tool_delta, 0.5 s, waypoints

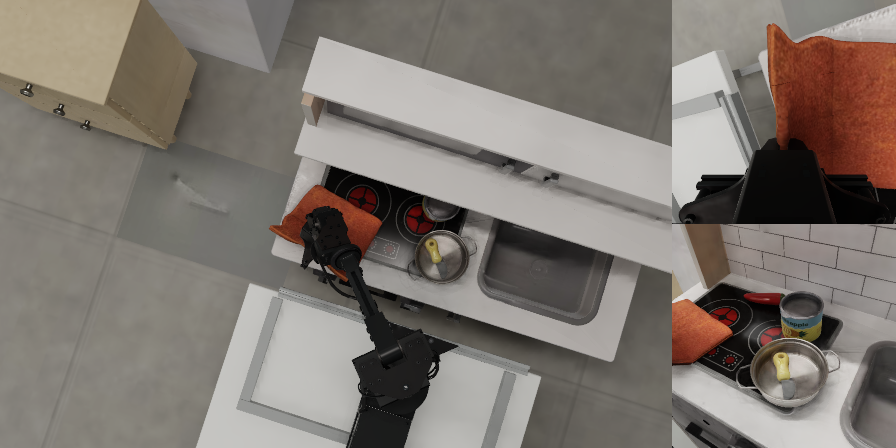R -33 1332 48, -15 96 -23, 56 27 78, 9. Camera 1419, 0 100 7, 100 0 0

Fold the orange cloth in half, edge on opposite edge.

R501529475524501499491
